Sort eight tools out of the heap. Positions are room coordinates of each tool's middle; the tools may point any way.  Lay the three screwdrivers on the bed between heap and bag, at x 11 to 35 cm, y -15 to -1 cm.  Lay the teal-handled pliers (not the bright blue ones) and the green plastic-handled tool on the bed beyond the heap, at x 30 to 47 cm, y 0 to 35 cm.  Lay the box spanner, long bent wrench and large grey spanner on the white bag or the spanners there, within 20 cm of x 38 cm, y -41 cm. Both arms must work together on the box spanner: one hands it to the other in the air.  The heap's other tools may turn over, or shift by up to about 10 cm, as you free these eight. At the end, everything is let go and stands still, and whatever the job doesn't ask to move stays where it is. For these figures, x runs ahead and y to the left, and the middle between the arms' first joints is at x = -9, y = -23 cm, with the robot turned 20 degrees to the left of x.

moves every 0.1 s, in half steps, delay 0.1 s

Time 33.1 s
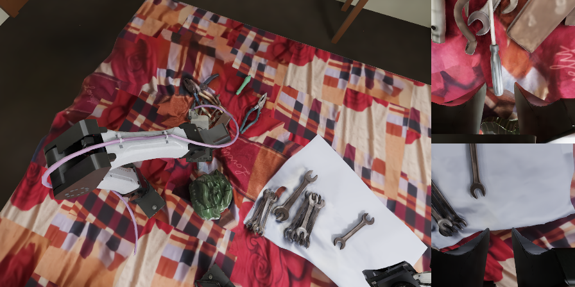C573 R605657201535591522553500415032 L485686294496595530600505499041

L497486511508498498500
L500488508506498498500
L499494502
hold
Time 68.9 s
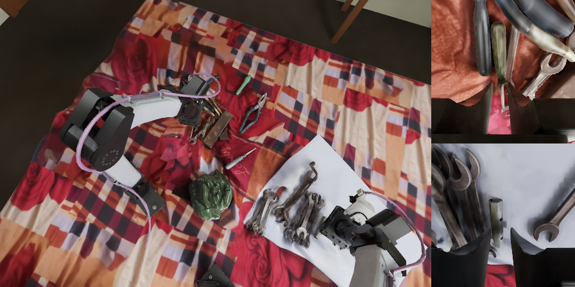C573 R591684228512597519581502441028 L478690329505595532597503476022

R489330491528510475500 L504514505502500499478
R483340484533514469500 L504514505502500499478
R473376481530516476500 L496514501501500502490
R461412480527514486500 L496514499499500502490
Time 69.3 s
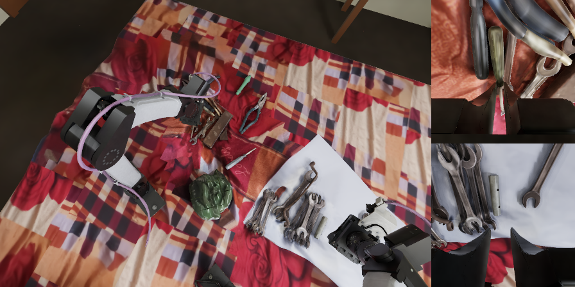C573 R590665223524594525578497438028 L480690330507594533597502475010

R467438493523510493500 L496514499499500502490
R471448500521508494500 L496514499
R478450509521504494500 L496514499
R481452512522504496500 L496514499
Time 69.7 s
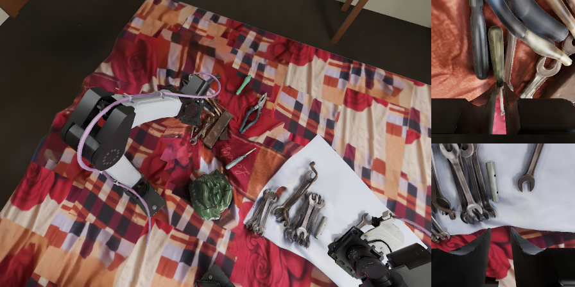C573 R585660218529592526574496433028 L480690330507594533597502475010

R488456516520502496500 L496514499
R489460518520500496500 L496514499
R487460520518500497500 L496514499
R489460520518500497500 L496514499
R489460520518500497500 L496514499
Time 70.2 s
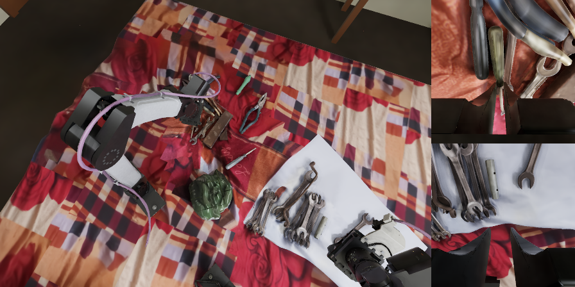C573 R585659218530592527573496432028 L480690330507594533597502475010

R493464519517500495500 L496514501
R496474516511500497500 L496514499
R499486511508500498500 L496514499
R502494506 L496514499
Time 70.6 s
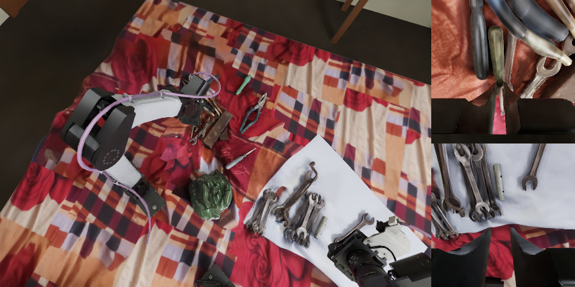C573 R584655220531589533573500432028 L480690330507594533597502475010

R503496503 L496514499
R504496501 L496514501
R504496501 L496514499
R504496501 L496514499
R504496501 L496514499
R504496501 L496514499
R504496499 L496514499
R504498499 L496514499
R504498499 L496514499
L496514499
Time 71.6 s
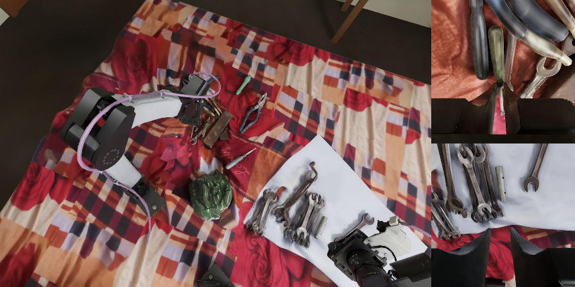C573 R584654220531589534573500432028 L480690330507594533597502475010

L496514499
L496514499
L498500492
L499486484500500500490
L499458484
L502430485
L519386494508502493490
L538350509516506489490
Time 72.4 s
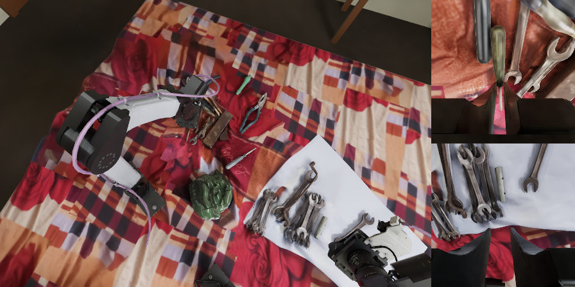C573 R584654220531589534573500432028 L475685324501597525597506475010

L589360490520522484490
L626388462522536483490
L645432427517546487490
L648456414513548488490
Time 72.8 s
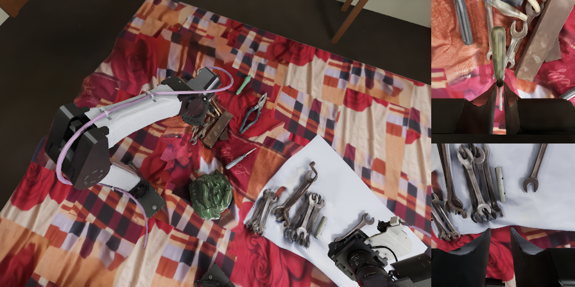C573 R584654220531589534573500432028 L490670317510595530591504458010

L648468414511548488490
L647478412510548491490
L648480410510548491490
L652478407509548489490
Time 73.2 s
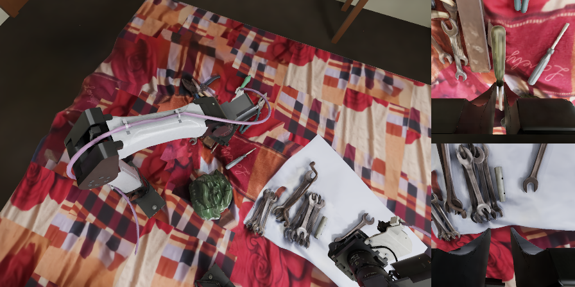C573 R584654220532589534573500432028 L512669301519594528575504434010

L643502413509546487490
L633528421509544487490
L585560450506530492490
L548576473505518494490
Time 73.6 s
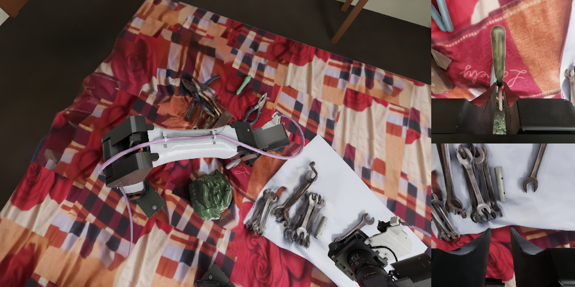C573 R584654220532589534573500432028 L530674290529592525560503420010

L519564488503510495490
L502560491502506501490
L500544492501506502490
L504532493
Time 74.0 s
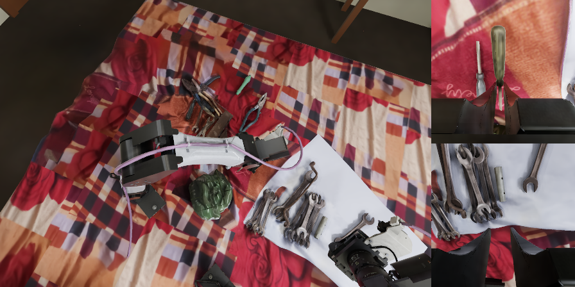C573 R584654220532589534573500432028 L534686288531592525557503418010

L507520494
L507514494
L506508492
L506504492
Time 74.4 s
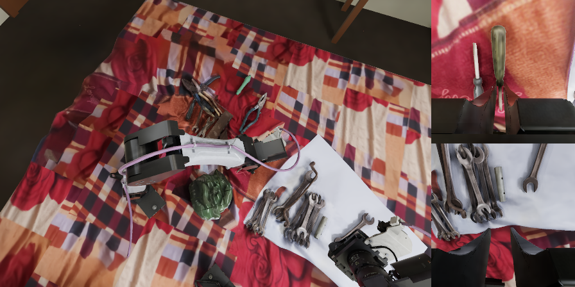C573 R584654220532589534573500432028 L533689288531592525557503418010

L506504492
L506504492
L506504492
L506504492
L505502494
